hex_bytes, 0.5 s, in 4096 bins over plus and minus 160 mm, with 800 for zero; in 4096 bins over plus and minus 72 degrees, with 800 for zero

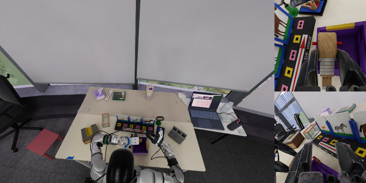R 110 861 339, -76 3 65, 58 49 65, 34. L 30 888 290, 69 67 28, 6 34 -94, 26. Camera 1019, 2 74 67, 100 -3 0

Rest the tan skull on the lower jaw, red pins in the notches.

6CC58A887840A4BAAB6077796AB6A79AE9B1B6BFFF
